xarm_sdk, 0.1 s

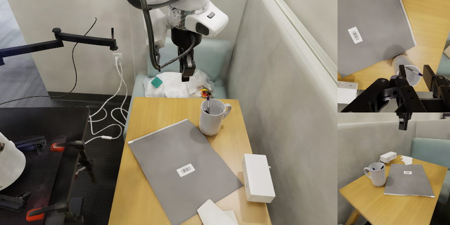R 522 167 318, 2 15 -99, -4 99 15, 32. Camera 435 -380 713, 5 70 -71, 100 -8 0
arm.set_servo_cartesian([522.2, 166.8, 318.5, 171.4, 1.7, -177.9])
arm.set_gripper_position(309)

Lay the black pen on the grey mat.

arm.set_servo_cartesian([557.3, 182.5, 285.5, 173.8, -3.9, -170.4])
arm.set_gripper_position(220)
